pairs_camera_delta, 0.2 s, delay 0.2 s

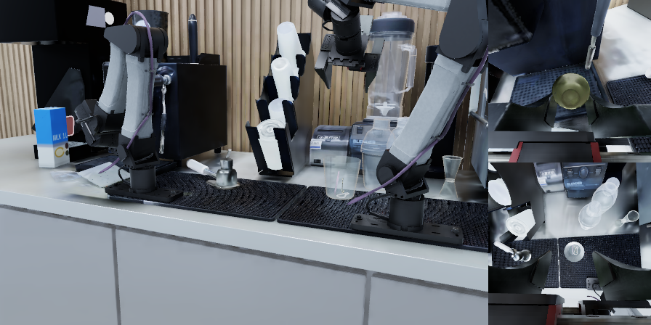R 248 -189 997, 28 46 84, 90 18 -40, 86. L -335 -36 1302, 43 1 90, 86 31 -41, 53. Camera 306, 0 -98 -21

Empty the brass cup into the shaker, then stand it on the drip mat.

R: position x=+0 y=+0 z=+0 grip=+1 | L: position x=-38 y=-20 z=+17 rotation rx=+2.4 ry=+3.5 rz=-8.9 grip=-41
